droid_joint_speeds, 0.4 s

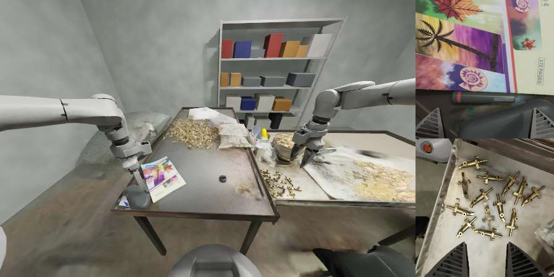R joints 77 -61 -147 -78 19 12 71, 517 -451 109, -1 1 -100, 96 29 0, 49. L joints -68 69 128 -110 -49 71 -45, 445 374 64, -2 0 -100, -77 -63 1, 110. Base. Camera 49 25 573, 84 0 -54, 0 -100 -1

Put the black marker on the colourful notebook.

[0.04, 0.04, -0.06, 0.01, 0.03, 0.00, -0.02, 0.58, -0.08, -0.03, 0.06, 0.01, -0.05, -0.03, 0.04, 0.09, 0.000, 0.000, 0.000]
